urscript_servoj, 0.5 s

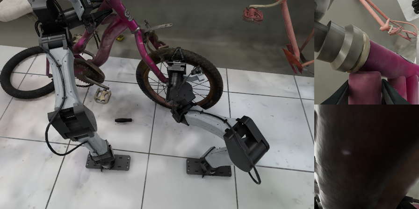R joints 45 77 41 61 47 65, 346 -63 371, 95 -9 29, 28 -12 -95, 57. L joints 20 91 107 -6 77 23, 389 192 534, 53 -85 3, -71 -46 -54, 33. Camera -188 -11 918, 49 3 -87, 6 -100 0
servoj([0.7784, 1.3363, 0.7129, 1.0683, 0.8177, 1.1426]) # right
rq_move(107) # right
servoj([0.3437, 1.5917, 1.8596, -0.1067, 1.3489, 0.4078]) # left
rq_move(169) # left

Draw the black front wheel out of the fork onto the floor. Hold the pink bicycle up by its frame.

servoj([0.6218, 1.0726, 0.5901, 0.8671, 0.6737, 1.2339]) # right
rq_move(214) # right
servoj([0.3566, 1.5918, 1.8624, -0.0770, 1.3541, 0.3750]) # left
rq_move(254) # left
